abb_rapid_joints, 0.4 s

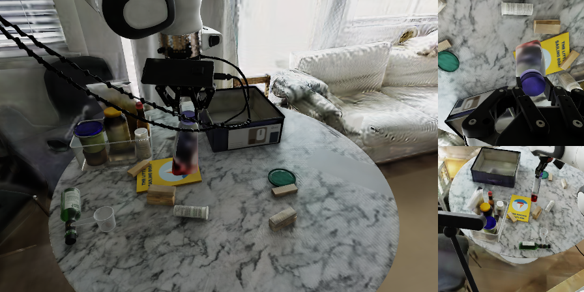R joints 13 18 -28 -101 19 123 -55, 656 -116 252, 12 9 -99, -50 86 1, 38. Camera 224 -512 566, 67 47 -57, 58 -82 1
MoveAbsJ [12.6,18.2,-27.7,-101.3,19.2,123.5,-54.5], vmax, fine, tool0;
g_MoveTo 37.9;

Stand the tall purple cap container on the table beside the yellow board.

MoveAbsJ [5.8,27.1,-26.5,-96.6,25.8,127.0,-64.2], vmax, fine, tool0;
g_MoveTo 0.3;
